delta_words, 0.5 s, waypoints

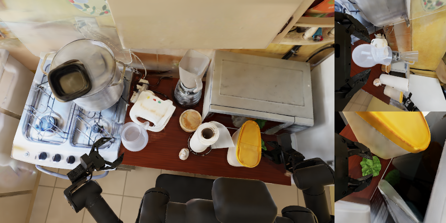R 514 1148 167, -19 86 47, 93 1 36, 56. L -233 1058 162, 68 34 64, 69 0 -73, 95. Camera 1244, 0 96 30, 100 0 0

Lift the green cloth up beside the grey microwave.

R left 4 down 14 away 2 tipnear 2 ccw 2 tipright 2 close 4 L tipaway 0
